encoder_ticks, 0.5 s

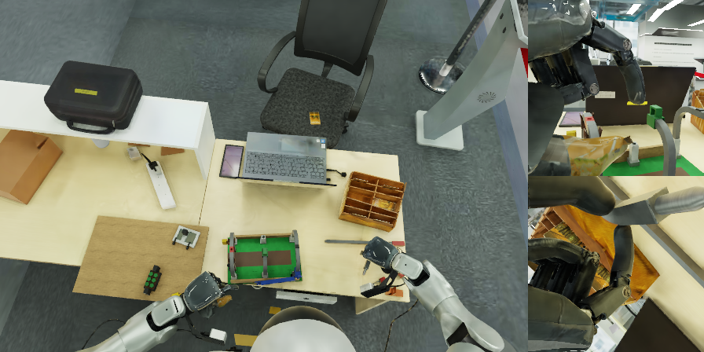R joints -50 -51 68 -73 57 -9 -22, 411 -333 69, 29 -6 -95, 46 88 9, 11, tips 29 115 122, 18 134 132, 2 107 74, -19 110 78, -39 109 74. L joints -10 47 -47 -115 -50 22 -10, 244 134 208, 29 -63 -72, -66 42 -63, 32, tips 55 -111 116, 59 -149 129, 28 -105 68, 7 -114 72, -12 -119 68. Camera 74 43 1320, 46 1 -89, 5 -100 1
1477,1464,2818,1223,2702,1950,1798,11,29,115,122,18,134,132,2,107,74,-19,110,78,-39,109,74,1930,2579,1508,738,1478,2302,1937,32,55,-111,116,59,-149,129,28,-105,68,7,-114,72,-12,-119,68

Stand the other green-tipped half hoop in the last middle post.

1518,1453,2784,1173,2560,1945,1764,0,29,115,122,18,134,132,2,107,74,-19,110,78,-39,109,74,1902,2408,1513,733,1475,2238,1983,29,55,-111,116,59,-149,129,28,-105,68,7,-114,72,-12,-119,68
